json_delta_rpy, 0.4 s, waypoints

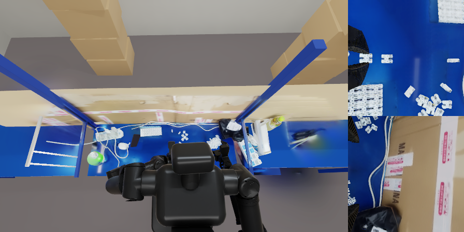R 263 -221 183, 80 13 -59, 15 -99 -1, 95. L 197 75 28, 34 1 -94, 0 -100 -1, 16. Camera 15 55 1390, 34 0 -94, -2 -100 -1

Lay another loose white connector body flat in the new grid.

{"left": {"position": {"x": -4.1, "y": -3.9, "z": 0.0}, "rotation": {"roll": -0.3, "pitch": 0.1, "yaw": 0.1}, "grip": 0.09}}
